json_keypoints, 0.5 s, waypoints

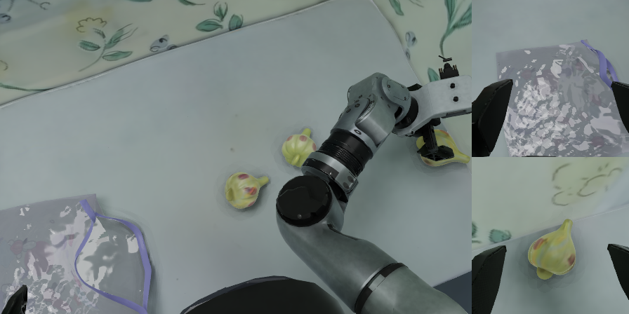R 240 -378 105, -28 -76 -59, -94 33 3, 79. L 217 290 176, 75 -28 -60, -32 -95 5, 82. Camera 109 9 713, 30 -11 -95, -33 -94 0
{"right": {"points": [273.6, -287.2, 175.5, 286.8, -394.4, 103.5, 192.9, -361.9, 106.4]}, "left": {"points": [127.4, 323.8, 248.4, 200.7, 241.7, 178.5, 232.9, 338.1, 173.2]}}

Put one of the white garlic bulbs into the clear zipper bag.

{"right": {"points": [273.3, -314.2, 97.5, 278.6, -423.8, 27.6, 186.6, -383.2, 29.2]}, "left": {"points": [127.4, 323.8, 248.4, 200.7, 241.7, 178.6, 233.0, 338.1, 173.3]}}
